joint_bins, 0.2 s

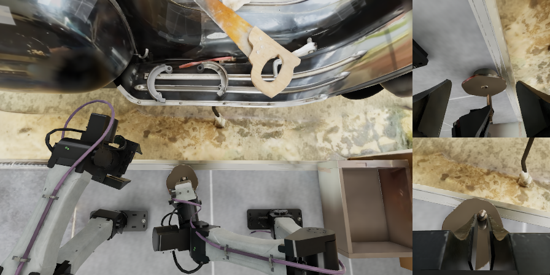R joints 91 96 54 -24 67 62, 140 45 109, 92 17 -36, 20 -98 4, 12. L joints -10 74 60 -75 0 -80, 186 210 136, 0 0 -100, 94 -35 0, 87. Camera 146 -1 824, 19 -4 -98, -1 -100 4

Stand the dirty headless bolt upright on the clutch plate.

128 130 129 127 128 130 0 128 128 128 128 128 128 255
